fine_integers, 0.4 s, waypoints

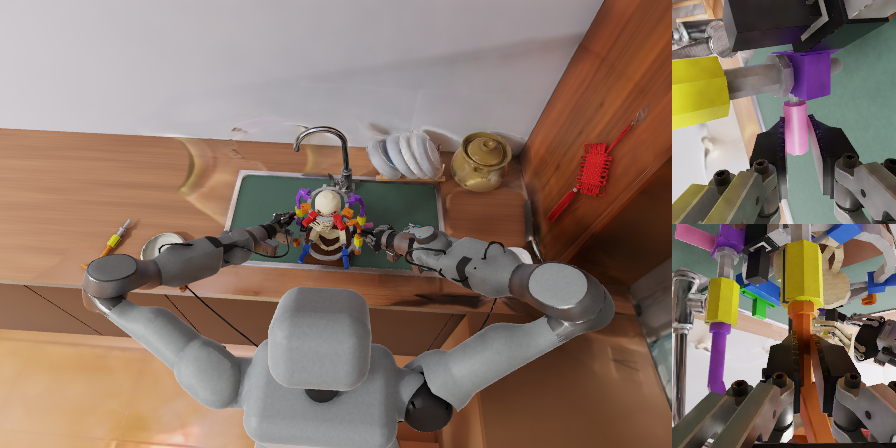R 494 -73 179, 51 62 -59, -78 63 -1, 12. L 618 166 68, 77 -40 -50, -44 23 -87, 14. Camera -163 -35 1227, 55 3 -84, 6 -100 0
49375,-7271,17908,-9696,20295,4826,1244,61842,16563,6829,-12198,20031,-11558,1425

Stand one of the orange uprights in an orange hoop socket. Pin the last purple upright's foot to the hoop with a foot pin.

49358,-7256,17918,-9612,20413,4832,92,61380,15647,6811,-12314,19910,-11491,0
